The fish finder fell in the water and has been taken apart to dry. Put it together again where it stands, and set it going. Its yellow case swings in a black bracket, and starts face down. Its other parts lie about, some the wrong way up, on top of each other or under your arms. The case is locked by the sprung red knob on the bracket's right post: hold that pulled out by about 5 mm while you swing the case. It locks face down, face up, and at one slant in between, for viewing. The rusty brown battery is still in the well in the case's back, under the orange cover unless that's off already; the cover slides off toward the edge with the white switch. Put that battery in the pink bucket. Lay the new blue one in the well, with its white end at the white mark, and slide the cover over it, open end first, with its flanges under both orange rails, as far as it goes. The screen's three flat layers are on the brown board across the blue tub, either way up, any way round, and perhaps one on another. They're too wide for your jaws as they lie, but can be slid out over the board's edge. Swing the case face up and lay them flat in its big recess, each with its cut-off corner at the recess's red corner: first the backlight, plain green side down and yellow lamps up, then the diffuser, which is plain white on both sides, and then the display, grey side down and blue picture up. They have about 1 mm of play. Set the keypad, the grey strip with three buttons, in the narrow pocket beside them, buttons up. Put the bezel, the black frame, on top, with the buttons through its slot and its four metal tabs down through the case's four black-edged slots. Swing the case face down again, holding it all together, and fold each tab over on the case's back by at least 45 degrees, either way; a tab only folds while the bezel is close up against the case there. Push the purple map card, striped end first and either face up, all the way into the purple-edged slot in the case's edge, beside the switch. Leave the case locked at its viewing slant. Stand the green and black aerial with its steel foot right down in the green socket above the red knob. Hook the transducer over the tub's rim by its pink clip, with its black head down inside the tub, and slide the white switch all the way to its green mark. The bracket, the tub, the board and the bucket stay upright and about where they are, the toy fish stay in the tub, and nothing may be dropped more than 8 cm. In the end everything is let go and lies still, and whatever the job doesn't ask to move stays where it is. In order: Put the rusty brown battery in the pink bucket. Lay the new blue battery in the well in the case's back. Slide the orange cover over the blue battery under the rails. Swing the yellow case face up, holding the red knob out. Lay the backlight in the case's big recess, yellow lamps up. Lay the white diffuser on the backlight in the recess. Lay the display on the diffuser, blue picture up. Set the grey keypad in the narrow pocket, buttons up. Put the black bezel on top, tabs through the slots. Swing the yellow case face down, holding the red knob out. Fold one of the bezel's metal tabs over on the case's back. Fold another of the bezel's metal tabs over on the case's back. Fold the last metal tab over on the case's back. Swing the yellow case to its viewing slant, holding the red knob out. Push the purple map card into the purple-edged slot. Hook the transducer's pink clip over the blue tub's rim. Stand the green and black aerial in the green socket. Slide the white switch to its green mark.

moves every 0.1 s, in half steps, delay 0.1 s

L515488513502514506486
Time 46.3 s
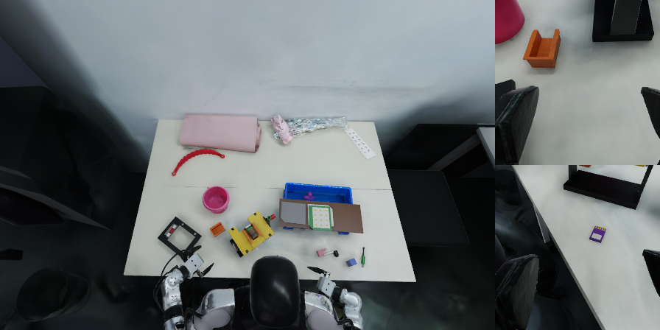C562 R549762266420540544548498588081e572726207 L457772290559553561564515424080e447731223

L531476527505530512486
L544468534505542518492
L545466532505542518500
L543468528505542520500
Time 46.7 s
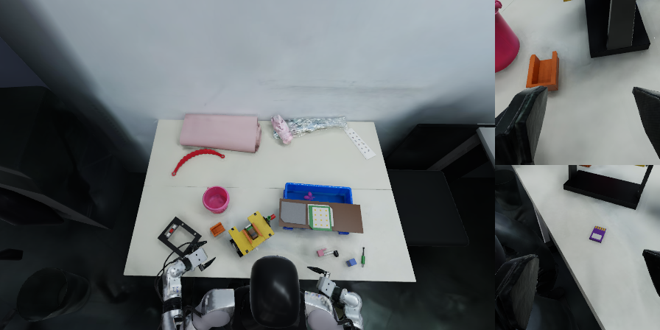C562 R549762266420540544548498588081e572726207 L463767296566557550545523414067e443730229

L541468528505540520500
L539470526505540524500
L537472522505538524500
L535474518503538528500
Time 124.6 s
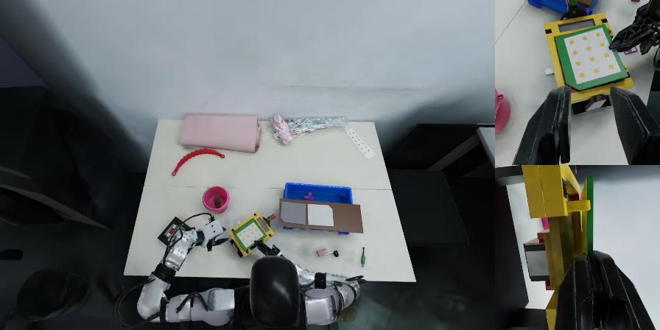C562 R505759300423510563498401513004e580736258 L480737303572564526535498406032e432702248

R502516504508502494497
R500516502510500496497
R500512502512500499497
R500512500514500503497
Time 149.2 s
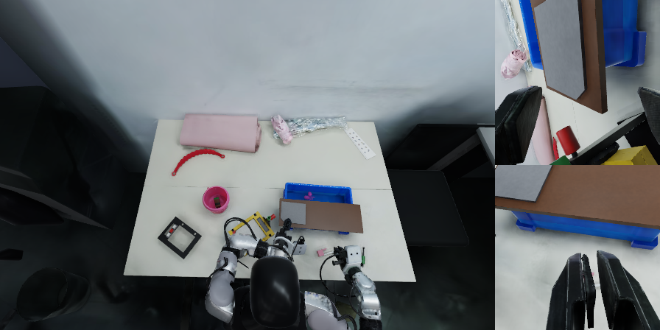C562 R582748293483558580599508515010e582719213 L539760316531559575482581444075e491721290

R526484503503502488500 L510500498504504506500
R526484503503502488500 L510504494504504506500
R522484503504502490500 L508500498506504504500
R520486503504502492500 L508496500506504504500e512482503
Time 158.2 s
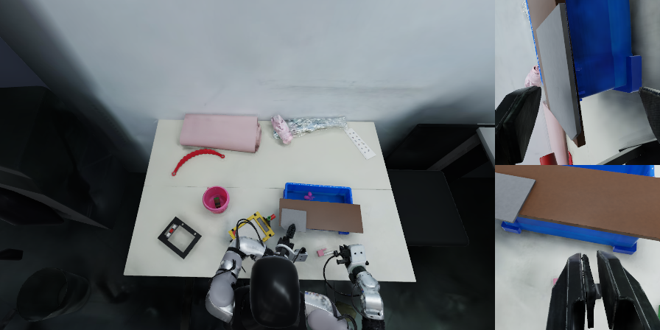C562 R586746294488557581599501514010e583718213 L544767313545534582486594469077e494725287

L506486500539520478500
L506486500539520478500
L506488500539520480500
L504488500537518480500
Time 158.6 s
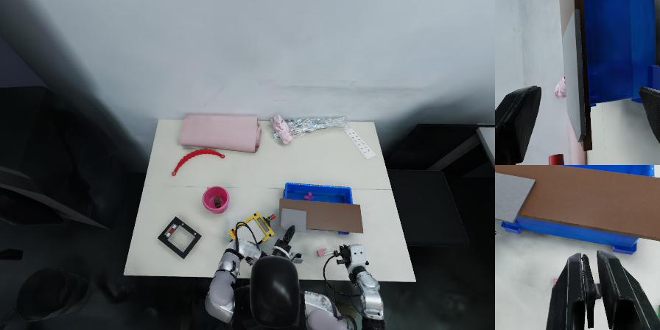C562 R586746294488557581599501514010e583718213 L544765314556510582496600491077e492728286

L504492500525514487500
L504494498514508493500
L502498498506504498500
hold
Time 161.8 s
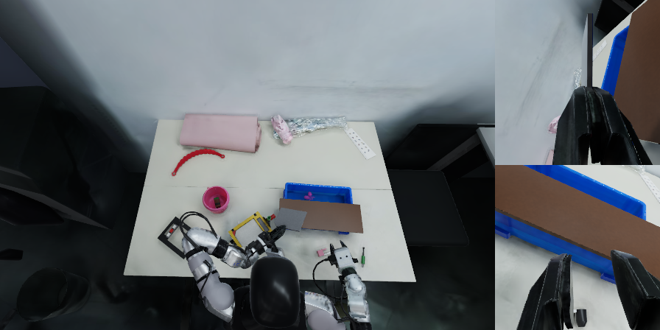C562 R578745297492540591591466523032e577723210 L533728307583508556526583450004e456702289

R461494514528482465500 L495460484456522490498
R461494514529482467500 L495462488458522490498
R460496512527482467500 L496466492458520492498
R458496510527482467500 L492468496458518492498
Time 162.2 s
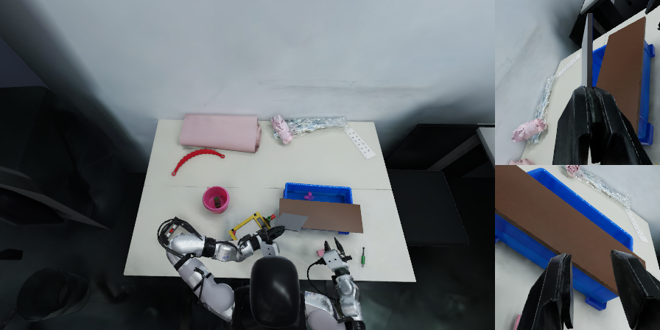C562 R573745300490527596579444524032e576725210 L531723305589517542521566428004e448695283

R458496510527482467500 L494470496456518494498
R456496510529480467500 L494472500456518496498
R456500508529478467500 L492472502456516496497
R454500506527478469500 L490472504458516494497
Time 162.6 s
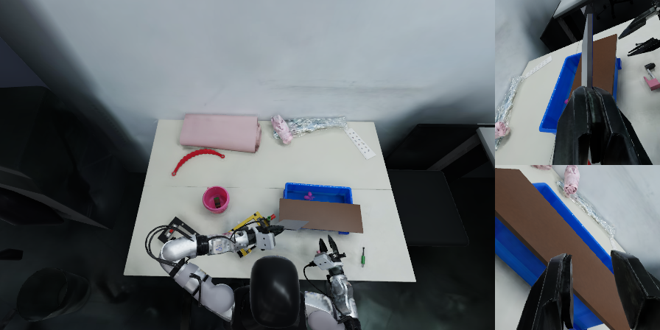C562 R568744302485513598563425520032e575728211 L530720304593526525511545411004e445692279

R454502504527478469500 L490476506458514494497
R452502502527478469500 L490478506456512494497
R452504500527476469500 L490480508456510494497
R452504500527476471500 L490484508456510494497
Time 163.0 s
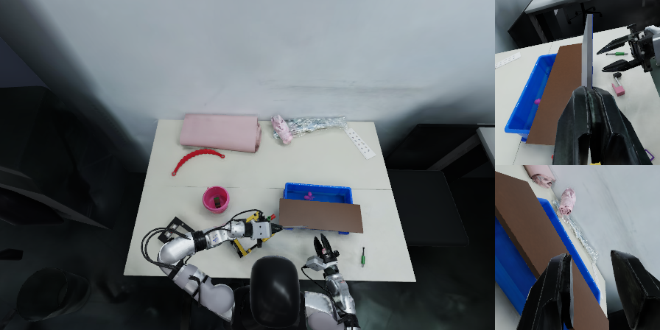C562 R562745303475502597543411513032e576731214 L528719303595530508502520402004e444691278

R452504498525474473500 L490490510456508494497
R454504496525474473500 L492490510456506492497
R454504494527472473500 L492494510456504492497
R456502492527472473500 L491498512454504494497
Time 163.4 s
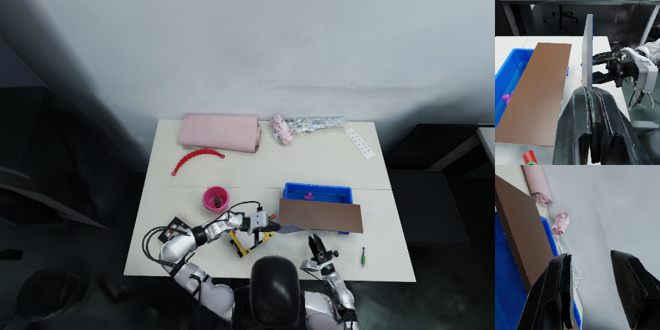C562 R556745303462493592525403503032e577733218 L527719303596529495497493400004e446692280

R457500488527472473500 L491502512454502494497
R459498488527472473500 L491506512454502494497e505526514
R461494486527472475500 L491510512454500492497e505532512
R463492484527470477500 L493506514456500492497
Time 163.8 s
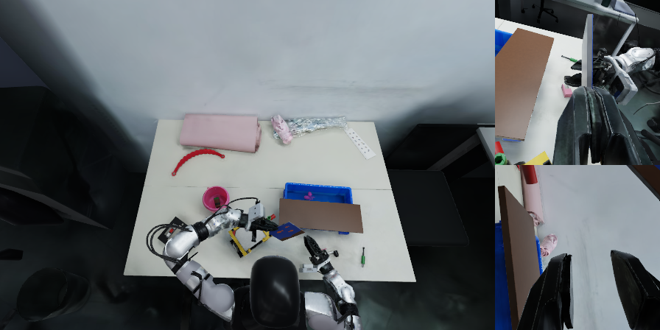C562 R551745302446487583508401489032e579734222 L525724304596525484494465407004e447695283

R467490481527470477500 L495500516458498492497
R469488481529470477500 L493508514456498492497
R471486479529470479500 L491514514454496492497
R473486477529470479500 L491516514454496494497e508540510
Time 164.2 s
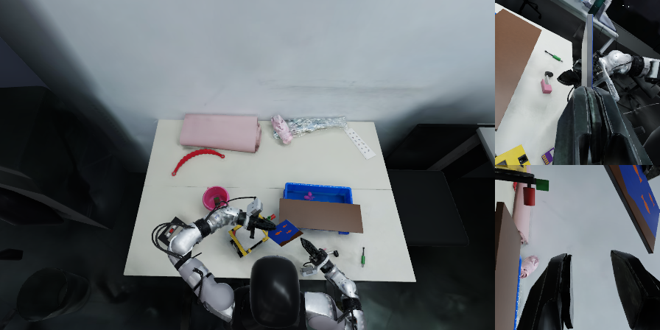C562 R547744299431483570496404473032e582733225 L524727305596518478492442419004e449700285

R473484475527468479500 L493516516454496494497e508544510
R473484475529468479500 L493510516456498492497
R465480484527470481500 L495506518460498492497
R459480488525474483500 L493506516460496492497
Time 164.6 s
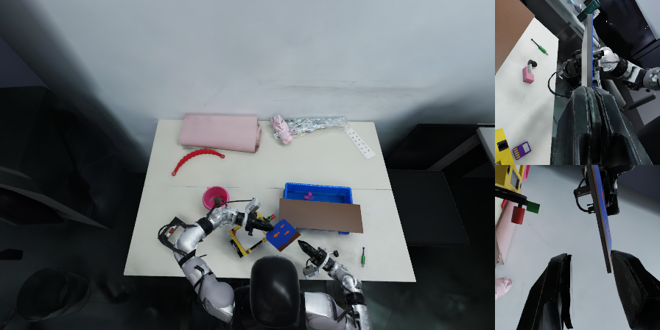C562 R543741296416483552489412455032e584732229 L523733306596509474491420441004e452707287

R466484492518480489500 L493502512470496493497
R470488497510488496500 L495496512484496495497e500526496
R472490503506494500500 L498488508494496496497e496526494
R474492507 L500484510
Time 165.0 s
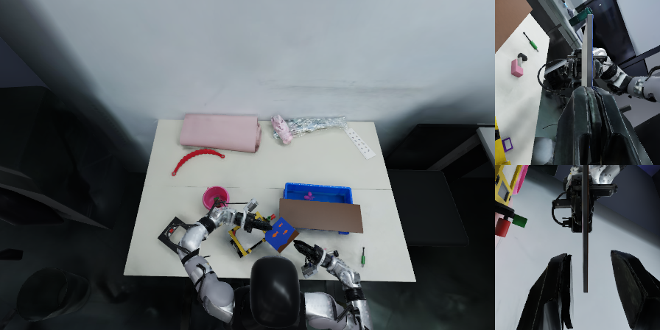C562 R538740296413484546488415449032e585733232 L522735306596505474491414450004e453710287

R478492505 L500478510506498496497
R480492505 L500484508
R480490505 L500488504
R480490505 L500490504e498520494
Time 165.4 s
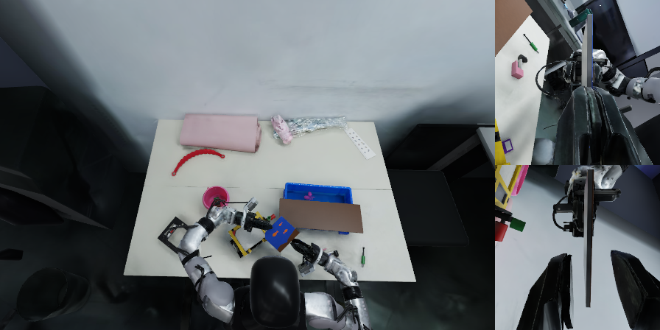C562 R536740297413485546487415448032e584734233 L522733307597504475490415449004e453712287

R480488503 L500494504e500524494
R484488501
R488488501500496504500
R492490500
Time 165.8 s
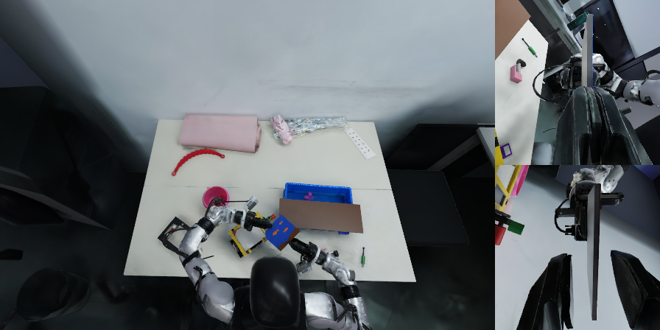C562 R535739297413485546487415449032e584734234 L522732308597504475490415448004e453714286

R492490498502496504500 L498504498
R492492496
R494492498
R494492498
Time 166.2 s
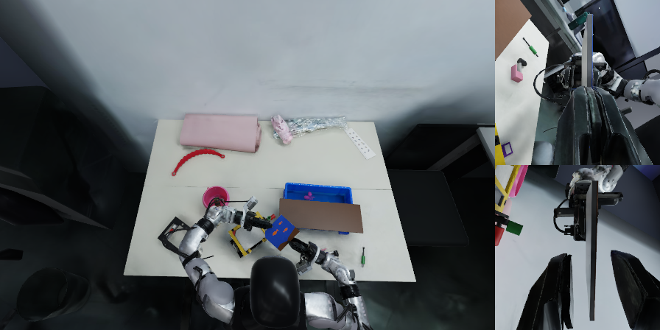C562 R534739297412485545488415448032e584734234 L522733308597504475490415448004e453714286

R496494498
hold
hold
hold
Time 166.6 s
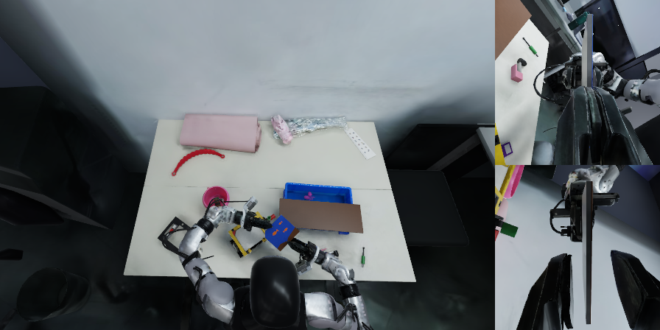C562 R534738297412484545489416448032e584734234 L522733307597504475490415448004e453714286

hold
R502500502500498500495
R504498502500496500495
R504500502500498500490
R504502500498498500490
R502502500498500500490
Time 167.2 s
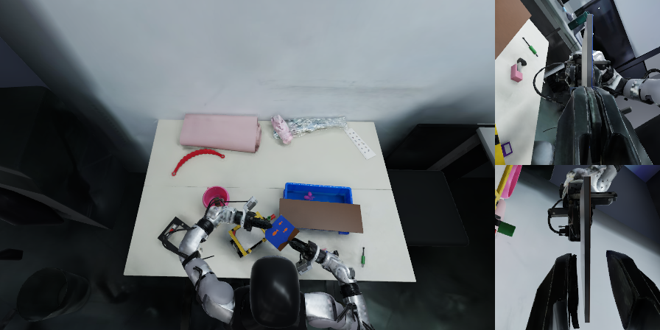C562 R534738297411483543490416447020e584734235 L522733307597504475490415448004e453714286

R502502500498500498490
R500502500500500498492
R500502500500500498494
R500502500500500498495
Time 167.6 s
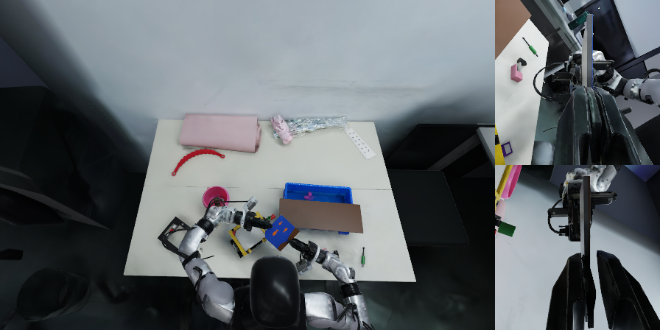C562 R534738297411483543490415447007e584734235 L522733307597504475490415448004e453714286

R500502500500500500495
hold
hold
L484500505500500500529
L468500509500500500529
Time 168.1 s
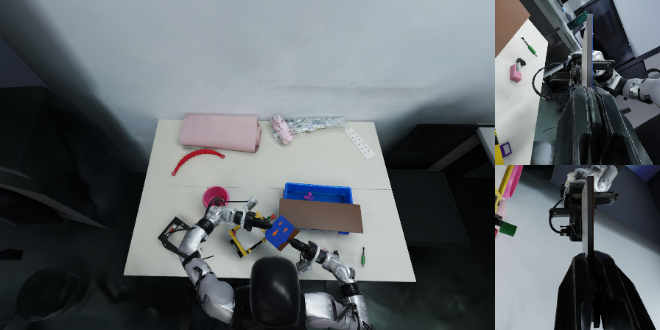C562 R534738297411483543490415447004e584734235 L521732308597503475489415448019e452713286

L446502510508498506521
L436506509517496513505
L440508501529496519500
L452510494533498521500e465486470
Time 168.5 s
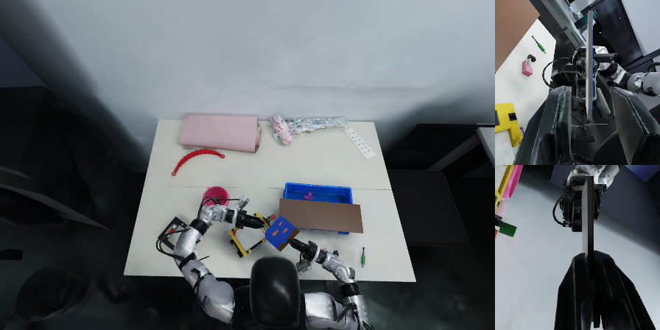C562 R534738297411483543490415447004e584734235 L512733309597511478496419441032e448711283

L456510490537498520500e464488464
L456506492539498520500
R480508503486504501497 L452504492541496522500
R460518504472506501497 L451506488539496522500
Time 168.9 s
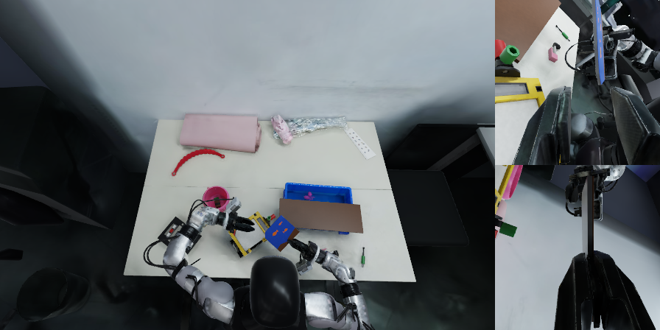C562 R534739298412485545489415449004e584735235 L503736308595528484508433426032e441708276

R446520500464508506497 L449508486539496522500
R442524499462508506497 L447508484537496522500
R440528499460510508497 L449506486539494522500
R440528501460510508497 L451504486537494522500
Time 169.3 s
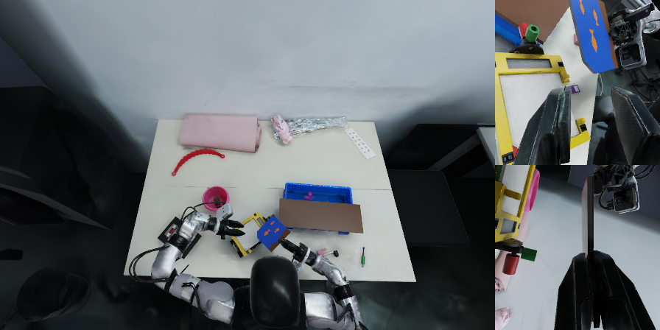C562 R524744298415494552488406469004e580739233 L493738305590544496520453414032e436701267

R440530501460510512497 L457500488537496522500
R438534501460510512497 L460500492537494524500
R440532503464510512497 L468500493533496523500
R446524502470508509497 L472500497529496521500
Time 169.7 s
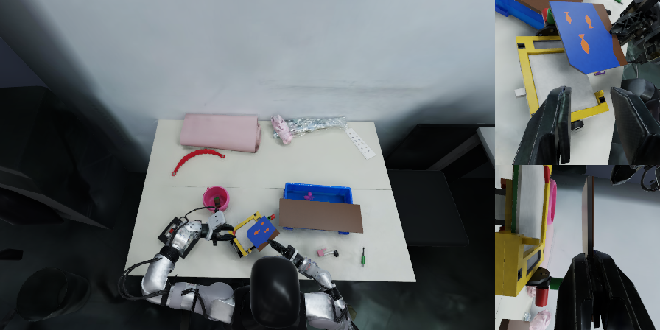C562 R515750299420502559492401492004e573744232 L486737304582556511529476407032e435693258

R454518502474506509497 L476502497521496517500
R470510497484502505497 L482504497513496511500
R474508497486500505497 L484504497508496510500
R476506499486500505497 L484506499508496510500
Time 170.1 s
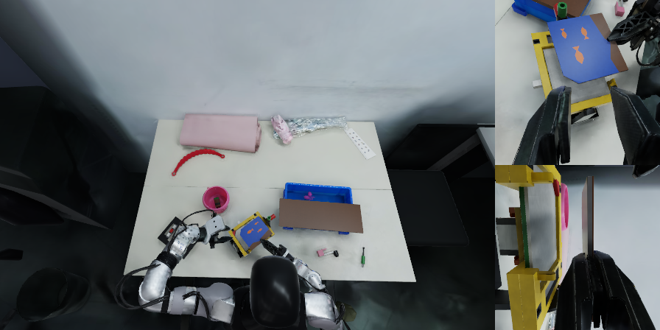C562 R510753300422507562493400503004e567747232 L484737303578560518531488406032e435688254

R474504501486502507497 L482506499508496510500
R476504499488500507497 L484506497506496508500
R478504497490500504497 L484506497504496508500
R478502497492500504497 L484506497504496508500
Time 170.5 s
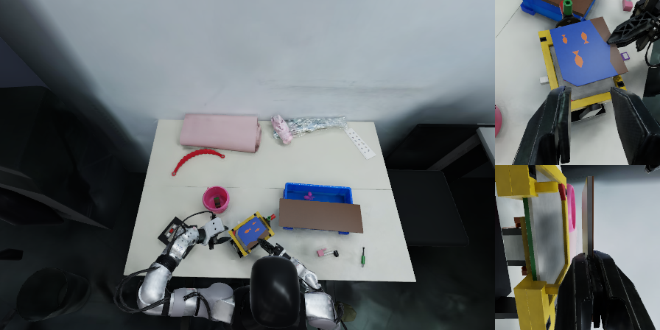C562 R507755301423510563495401510004e565748233 L482737303575562522533494406032e436686252

R478500497492500504497 L486508499504496508500
R480502497492498504497 L486508499504496508500
R482502495494498502497 L486506497502496506500
R486498495 L488506497
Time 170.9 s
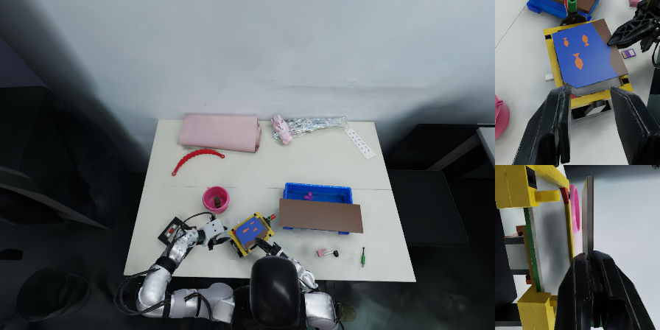C562 R505755302424512564496401514004e563749233 L481736303573563526534499406032e437685251

R488494493 L490508498
R490494492 L492508498
R490494492 L492508498
R490494492 L490508498
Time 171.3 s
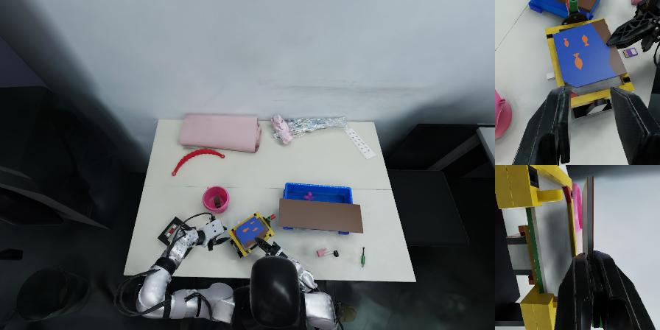C562 R505755302424513564496401515004e563749233 L481737303573564526535499406032e437684251

R492494494 L492506498
R494496496 L494502500
R498498498
hold
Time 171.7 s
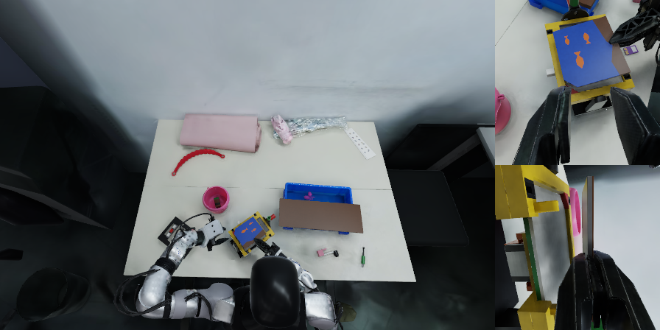C562 R504755301424512563497401515004e563749233 L480737303572564526535499406032e437684251

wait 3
R502510496502500504497
R504520492506498506497
R504522492506498502497
R502520494
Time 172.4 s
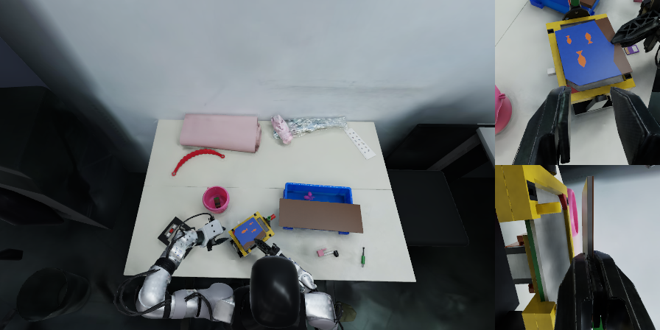C562 R504757300423508563500401513004e563749233 L480737303572564526536499407032e437684251

R502514496
R500518498
R500520498
R500518498
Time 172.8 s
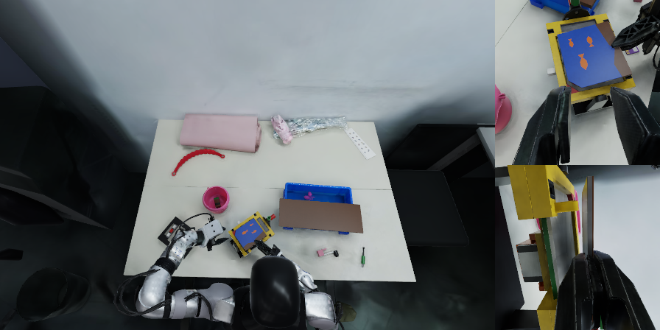C562 R505758300423507564501401512004e563748232 L480737303572564527536499407032e437684251

R500512500
R500510500
R502510502
R506508504
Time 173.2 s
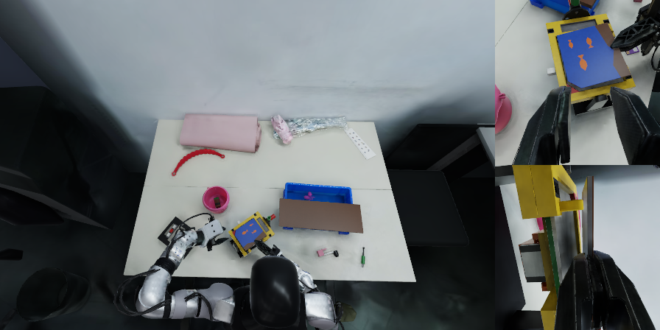C562 R504759300423507563500401511004e563748233 L480737303572564526536499407032e437684251

R504510504502500492497
R502510502506500492497
R500512502510502492497
R498514502512502493497
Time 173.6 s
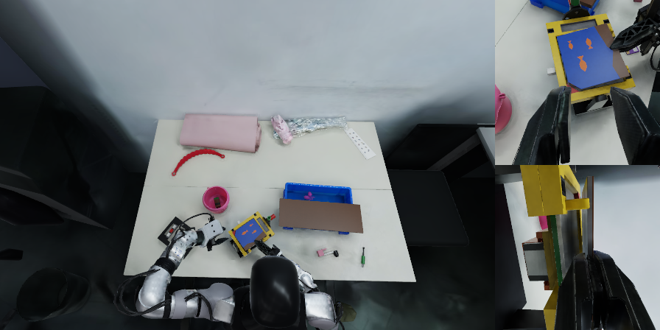C562 R505759300423507563498400509004e563749233 L480737303572564526536499407032e437684251

R500514502506500494497
R500510500
R500504500
hold
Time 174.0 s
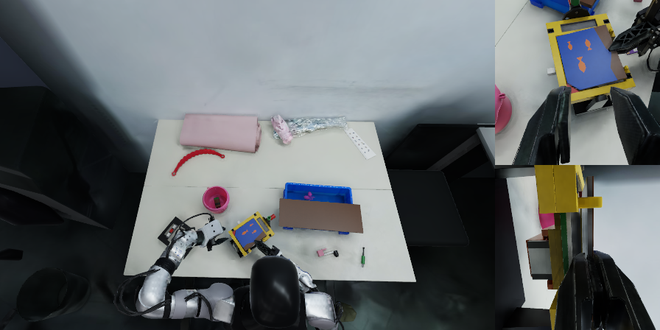C562 R504761301423507564497400506004e563749233 L480737303572564526536499407032e437684251

hold
hold
hold
hold
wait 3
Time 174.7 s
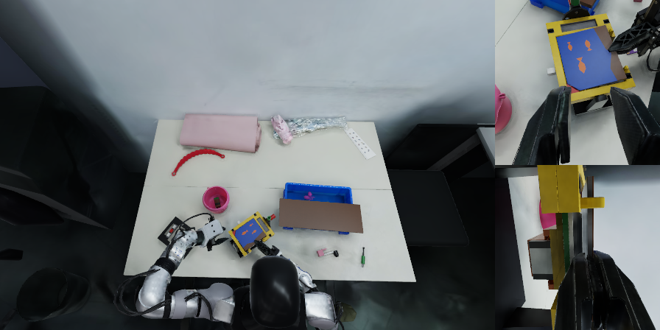C562 R504761301423507564496400506004e563749233 L480737303572564526536499407032e437684251

R500500500500500500514 L476518507502496508520
R500500500502500500508 L451534516505490518520
R500502500500500500505 L441540519507488520511
R502506500 L439542521507488520500
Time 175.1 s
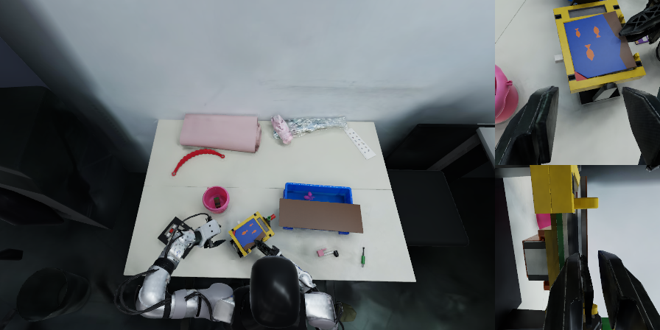C562 R504760301423505564497400505012e563749233 L473742305565569531540503408051e437685251

R500506500 L437544521509488522500
R500506498 L441542519509488520500
R500506500 L462526512529524529500
R502504500 L484512505548560536500
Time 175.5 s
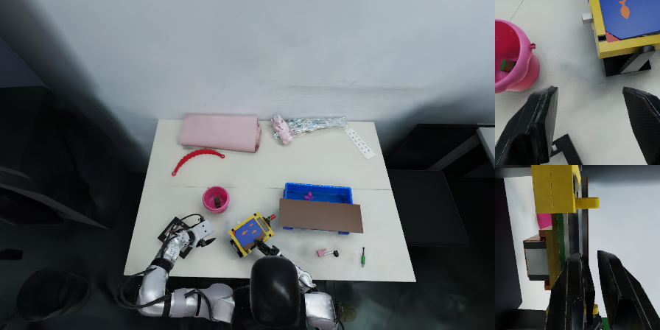C562 R504760301423506564497400505011e563749234 L463748308554575538541516410051e436686252

L498502500562586543500
L504502496564592545500
L504504494562592547500
L506504494562592547500
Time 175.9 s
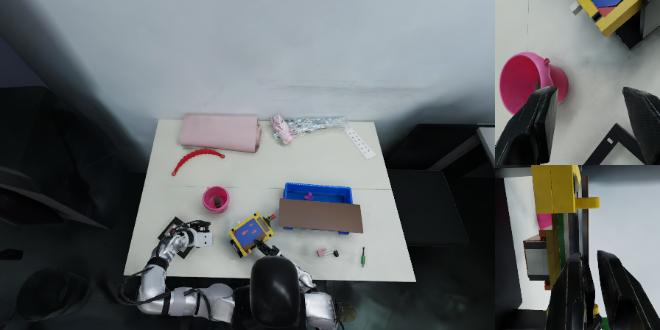C562 R504760301423506564497400505011e563749234 L463748309553575539485554417051e435688253

L504502494562592547500
L504502494562592547500
L502502494562592547500
L500504494562592547500
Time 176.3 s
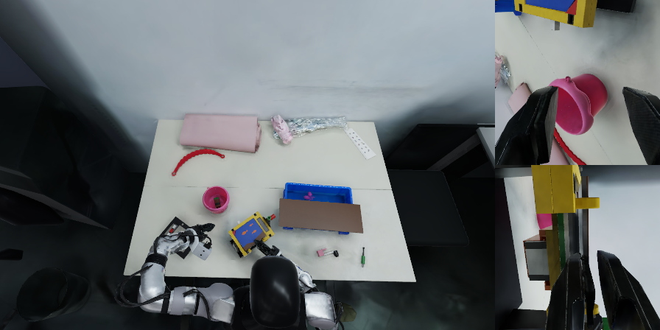C562 R504760301423506564497400505011e563749234 L463748310553575540434566465051e435689254

L504504494562594547500
L502502498564594549500
L502500500566594549500
L502498500566594547500
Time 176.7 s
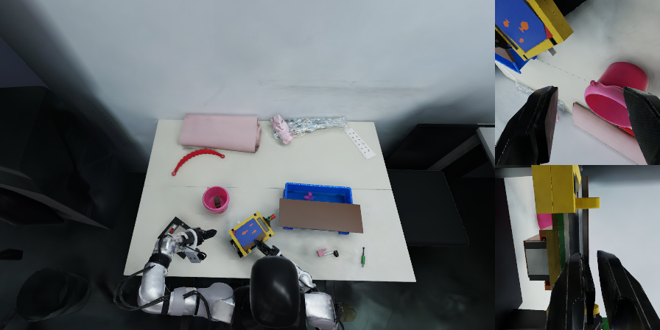C562 R504760301423506564497400505010e563749234 L463748309554575539416545530051e436688253

L476512499540562536500
L450524502513530525500
L432532505497506518500
R500498500 L424536505493498516500
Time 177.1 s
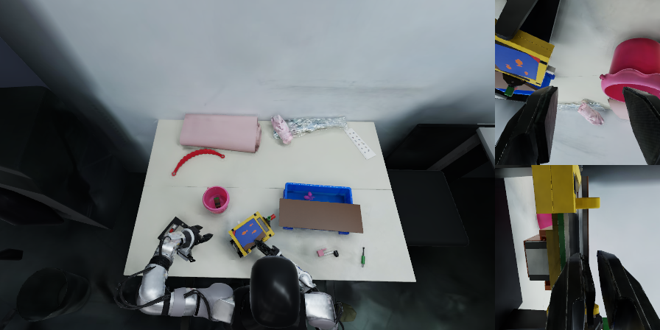C562 R504760301423506564497400505010e563749234 L457751310551578537421524557051e435688253

R500496500 L420536504491496518500
R500494500 L422536503489496519500
R504494496 L420534502489496519500
R508494492 L416532500491496518500
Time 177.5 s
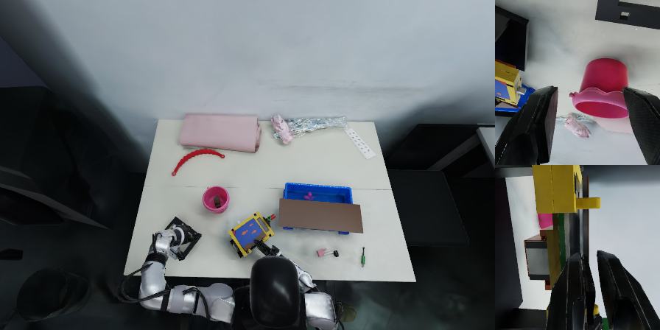C562 R504760301423507563496400506010e564748233 L445757311542584534418519555051e434693256

R512492491 L416528500493496518500
R514490491 L416528498493498520500
R514490491 L418526496493498520500
R512488491 L418520494495498520500
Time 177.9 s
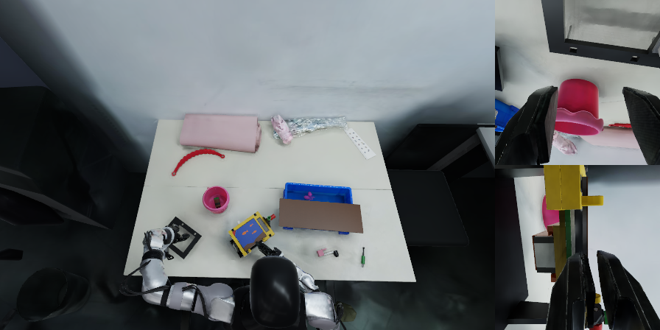C562 R507762298423511563493401508010e565747231 L430761312532589532416511553051e434697260

R508486496504500506500 L441520487493498514500
R506474496508500510500 L447524478491498514500
R508474496508500510500 L455516486495498512500
R508474494506500508500 L455512488497498512500
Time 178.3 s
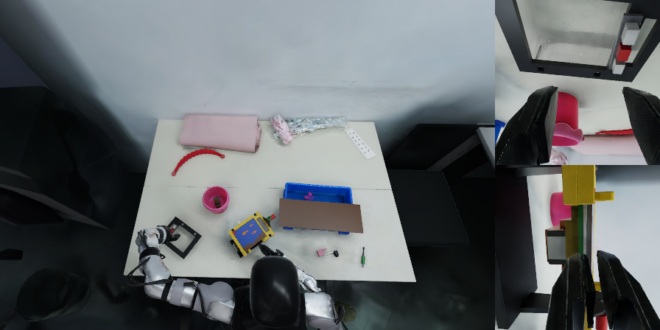C562 R509763296424512563492401509010e567746229 L421764311524592531415505552051e435699263

R506474498506500508500 L464510490496498508500
R504474498506500510500 L470508493496500508500
R502476500506500510500 L474506493498500506500
R502476500506500510500 L478506493498500506500
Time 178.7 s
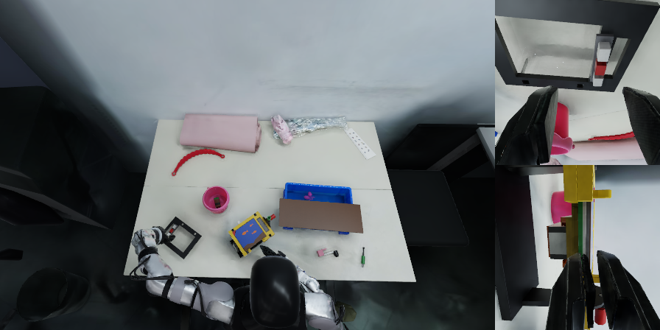C562 R510763296424512563492401509010e568745228 L417765311521593530414503552051e435701264

R502476500506500508500 L482504495
R502476500506500508500 L484506495496500504500
R500476500506500510500 L482506495
R500478500506500510500 L484506495496500506500
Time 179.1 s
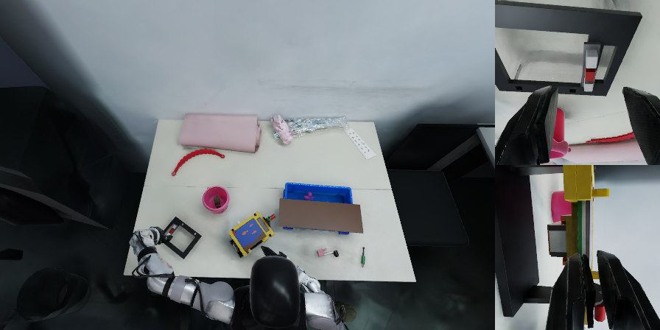C562 R511763295424512564492401509010e568745228 L415765311520593530414502552051e435702265

R500478500506500510500 L488502495e504496510
R498478502506500508500 L492502492e504492508
R498478504506500508500 L492504490
R498478504506500508500 L489508484
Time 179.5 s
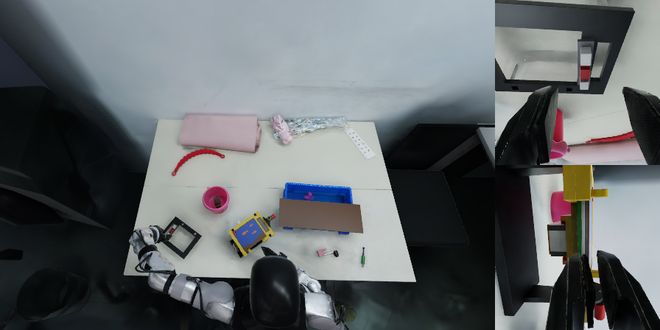C562 R511762295424511564493401509010e568745227 L414765311519594529415500552051e436702267

R498478504506500508500 L494502492
R498482502506500506500
R498488502
R498494502 L498500498
